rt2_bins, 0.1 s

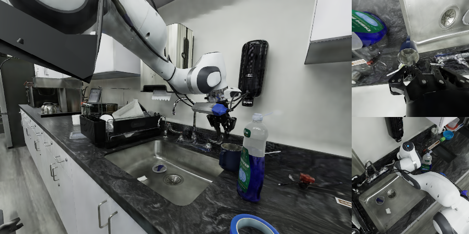R 833 -194 294, 32 -9 -94, 27 96 0, 41. Camera 204 -410 471, 78 61 -16, 62 -79 3

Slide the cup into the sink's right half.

0 128 128 128 128 128 128 141
